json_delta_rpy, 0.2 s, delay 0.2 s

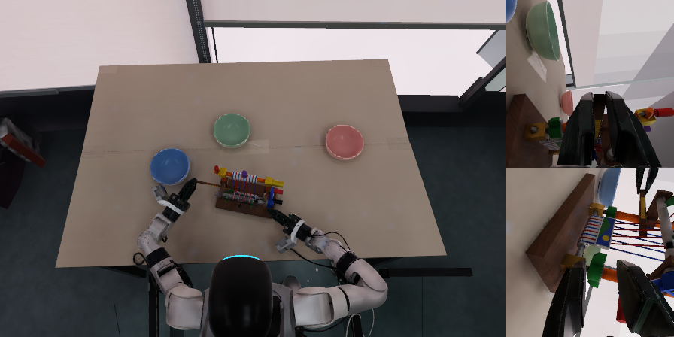R 273 -73 69, 58 78 -23, 1 28 96, 24. L 362 167 119, 82 -56 14, -15 4 99, 10. Camera -1 -8 1077, 39 -1 -92, -1 -100 0

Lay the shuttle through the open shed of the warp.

{"left": {"position": {"x": -1.2, "y": -5.9, "z": -0.2}, "grip": 0.00}}
